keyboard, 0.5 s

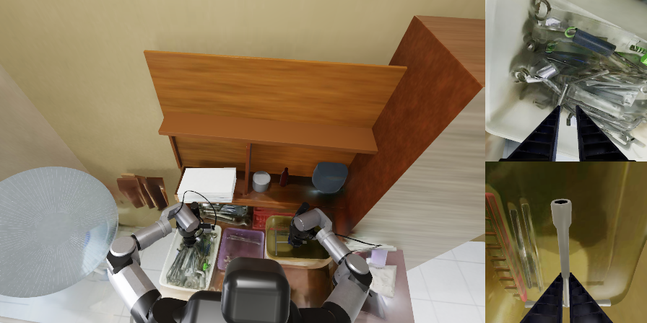R 266 1251 460, -8 100 1, -6 1 -100, 9. L -242 1212 443, 0 100 -2, 23 -2 -97, 22. Camera 1303, 1 78 62, 100 -2 0

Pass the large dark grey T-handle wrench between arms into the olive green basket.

R> d1 f14 z15 L> a1 f4 w5 i1 e13 x1
